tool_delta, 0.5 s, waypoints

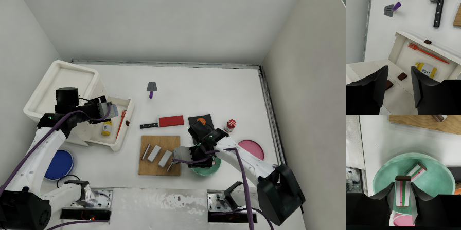R 140 885 237, -23 97 -9, -13 6 99, 26. L -262 743 423, 56 61 55, 23 53 -82, 42. Camera 963, 2 88 47, 100 -2 0

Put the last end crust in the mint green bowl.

R503516501494502495498 L500500500500500500501
